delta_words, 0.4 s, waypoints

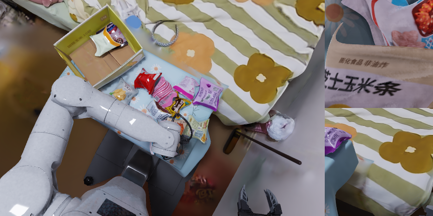R 338 794 -266, 9 58 81, 99 1 -12, 79. L 42 926 -75, 11 99 -4, -96 12 25, 72. Camera 1039, 0 100 5, 100 0 0

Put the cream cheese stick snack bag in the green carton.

L left 37 up 66 away 37 cw 6 tipright 1 close 3
